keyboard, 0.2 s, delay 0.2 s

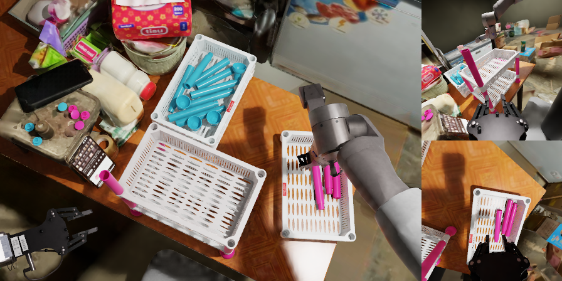R 244 903 264, 12 99 5, 99 -12 11, 29. L -238 790 115, 90 25 37, 33 18 -93, 28. Camera 1018, 0 94 34, 100 0 0

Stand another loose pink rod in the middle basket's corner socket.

R> d3 f8 s1 e1 l1 L> x1
